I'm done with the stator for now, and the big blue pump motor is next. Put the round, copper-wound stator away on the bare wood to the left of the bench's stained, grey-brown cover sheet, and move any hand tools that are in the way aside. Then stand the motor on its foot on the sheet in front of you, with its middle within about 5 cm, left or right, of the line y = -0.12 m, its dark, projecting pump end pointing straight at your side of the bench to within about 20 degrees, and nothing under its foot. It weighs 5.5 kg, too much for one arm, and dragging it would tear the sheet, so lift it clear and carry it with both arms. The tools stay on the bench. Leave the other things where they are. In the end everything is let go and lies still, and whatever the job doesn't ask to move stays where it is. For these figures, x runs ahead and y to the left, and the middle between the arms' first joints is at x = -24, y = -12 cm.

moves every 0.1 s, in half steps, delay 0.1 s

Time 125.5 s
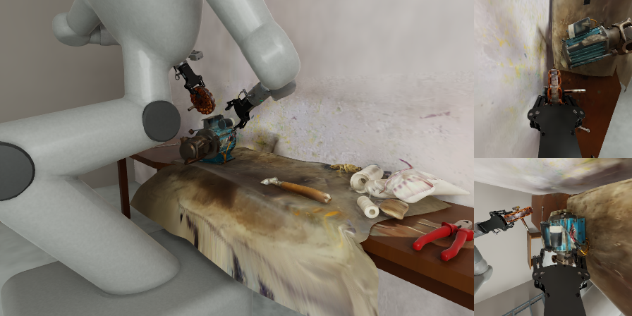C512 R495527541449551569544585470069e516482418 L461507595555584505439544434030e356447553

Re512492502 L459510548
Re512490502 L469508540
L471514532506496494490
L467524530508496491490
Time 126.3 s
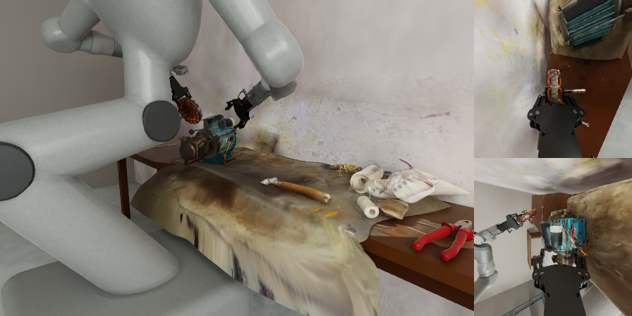C512 R495527541449551569544585470069e518481418 L445520605558581513444550434030e351454542

L481534496509490489490
L485536498512490486490
Re511492501 L483540493511490488490
Re512492502 L483546490510490490490
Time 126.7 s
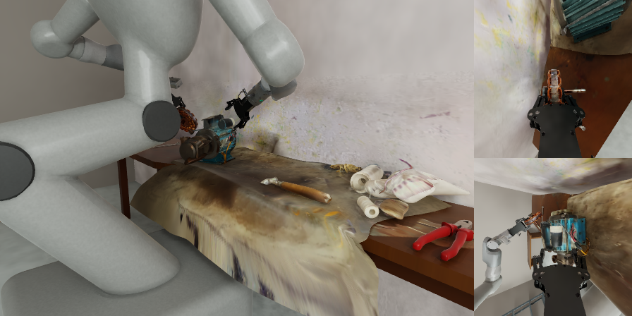C512 R494526541449551569543585470069e518481418 L440530604561576523452558434030e348460532

L482548492511490488490
L483542493511490488490
L493538496507494492490
L503530502504498493490
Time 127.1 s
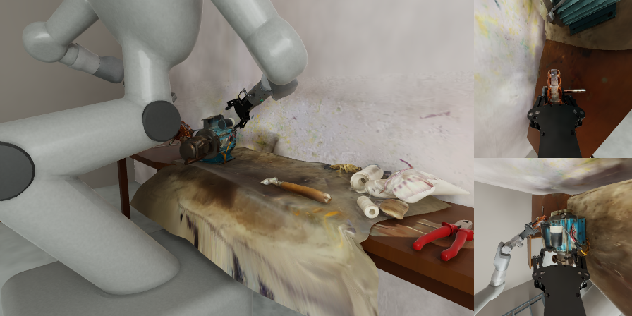C512 R495526541449551569544585470069e519480417 L434543601562572531459564435030e348464524

L511518509504500493490
L515508513504500493490
L515502513504500493490
L515498513504500493490
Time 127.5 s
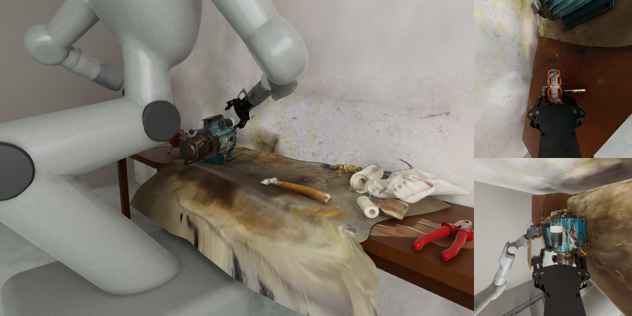C512 R495526541449551569544585470069e519480417 L433550600562572532459564434030e349466523

L515492513506500494490
L515490513506500494490
L515494511503500495490
L513496510
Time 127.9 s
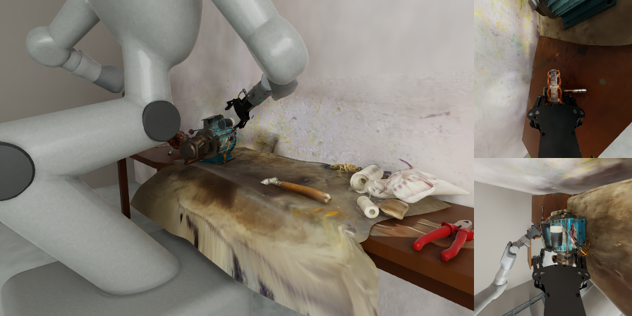C512 R495526541449551569544585470069e519480417 L434552601563571532460565435030e350467524

L509500508
L507504504
L503508502
L502508501
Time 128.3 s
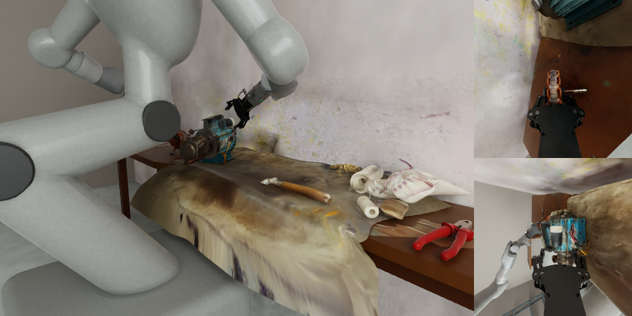C512 R495526541449551569544585470069e519480417 L435552602564569533461566436030e351468524

L498506499
L497506498
L497506498
L497506498
L497506498
L497506498
L497506498
L500508500496500503490
L501510503493500505490
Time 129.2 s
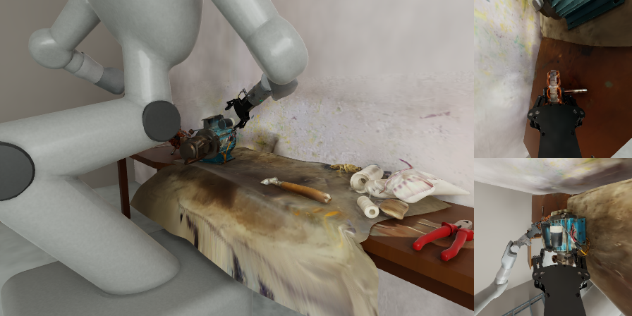C512 R495526541449551569544585470069e519480417 L436552602564569533461567436030e351469524

L500510504492498507530
L500500500500500500530
L500500500500500500525
L497508494494498503507
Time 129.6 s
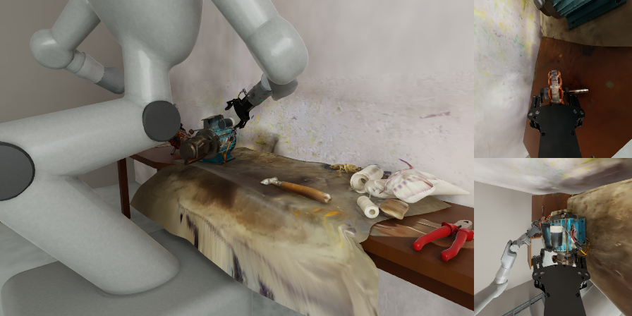C512 R495526541449551569544585470069e519480417 L436552602563570532461565435055e352469525

hold
L503496504
L502498501
hold
L480474491
L459448479
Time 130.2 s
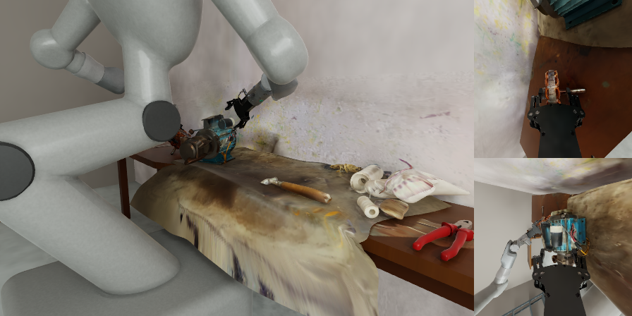C512 R495526541449551569544585470069e519480417 L435552602563571531461564434058e351468525

L447442472
L449444472
L466426472497494496494
L480410470493488492494
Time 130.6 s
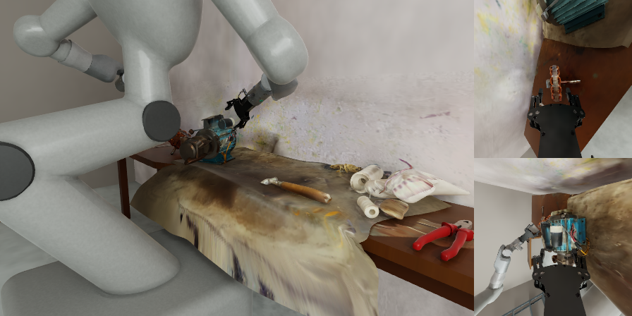C512 R495526541449551569544585470069e519480417 L427538597563571532462564433058e343459518

L492402473492486489490
L498398476494486490493
L497442485496492495500
L496484495
